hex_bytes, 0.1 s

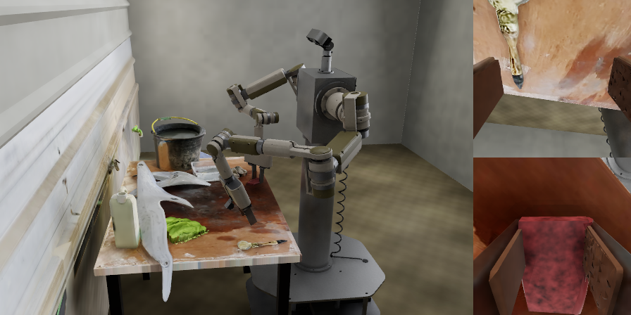R 101 803 1893, 0 100 1, 75 1 -66, 33. L 42 734 1393, 40 91 13, -35 2 94, 71. Camera 835, 0 34 94, 100 0 0

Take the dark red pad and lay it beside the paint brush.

73686975A8117C3804FFF76E8E878E7BF810785252
